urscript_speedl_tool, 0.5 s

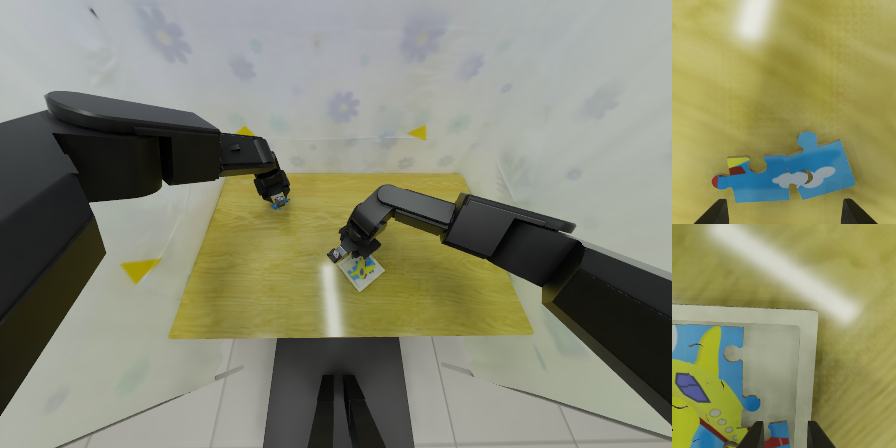R 55 534 201, -15 98 -13, -65 0 76, 17. L -202 549 417, 0 100 0, -90 0 -44, 45. Base. Camera 596, 1 87 49, 100 -1 0

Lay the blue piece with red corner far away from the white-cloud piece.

speedl(in_tool([0.000, 0.000, 0.000, 0.00, 0.00, 0.00]), a=5) # right
rq_move(208) # right
speedl(in_tool([-0.048, 0.002, -0.007, -0.01, -0.02, -0.11]), a=5) # left
rq_move(26) # left
set_base([0.000, 0.000, 0.000])
